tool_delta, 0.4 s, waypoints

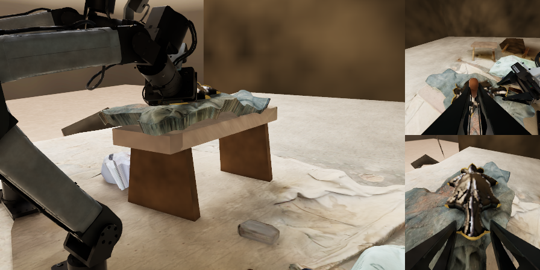R -51 111 777, 20 47 86, 98 -10 -17, 57. L -104 -20 903, 96 19 -19, -20 2 -98, 13. Camera 415, 0 24 97, 100 0 0

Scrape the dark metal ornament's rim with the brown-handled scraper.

R500500500500500500459 L513534558484495507487
